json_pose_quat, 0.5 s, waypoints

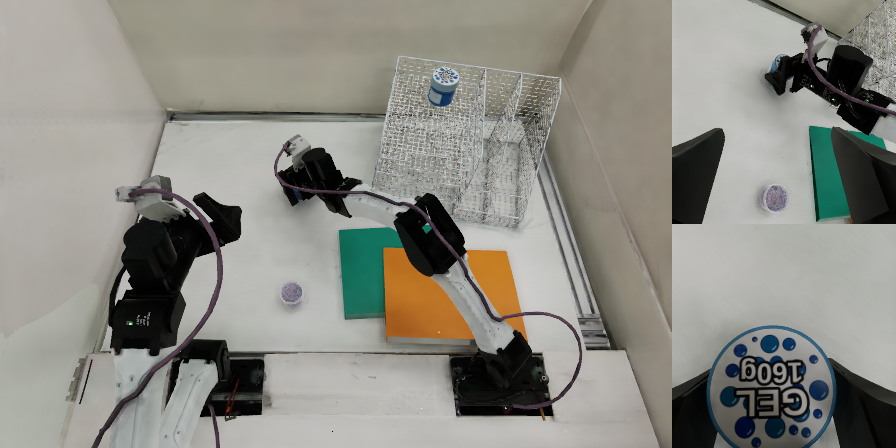R 503 153 35, 65 60 -47, 67 -74 0, 75. L 232 269 299, 96 -12 -25, 2 -88 48, 88. Camera -170 42 953, 51 0 -86, -1 -100 -1
{"right": {"position": [0.503, 0.153, 0.035], "rotation": [0.186, -0.798, -0.310, -0.482], "gripper": 0.075}, "left": {"position": [0.232, 0.269, 0.299], "rotation": [0.192, 0.777, 0.154, 0.580], "gripper": 0.088}}

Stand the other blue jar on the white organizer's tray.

{"right": {"position": [0.504, 0.149, 0.065], "rotation": [0.184, -0.801, -0.297, -0.487], "gripper": 0.046}}
